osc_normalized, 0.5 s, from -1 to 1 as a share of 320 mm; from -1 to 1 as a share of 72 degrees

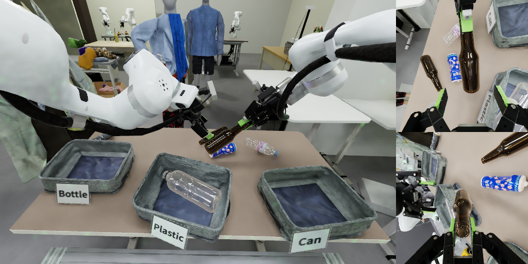R 520 -172 220, -11 75 -66, 35 -59 -73, 30. L 495 -37 212, 20 -63 -75, -97 -21 -9, 88. Camera -37 5 575, 82 -1 -58, 1 -100 3

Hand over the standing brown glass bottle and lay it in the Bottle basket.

[0.003, 0.003, 0.000, -0.001, 0.000, 0.002, 1.00, 0.008, -0.025, -0.026, 0.000, 0.000, 0.000, -1.00]
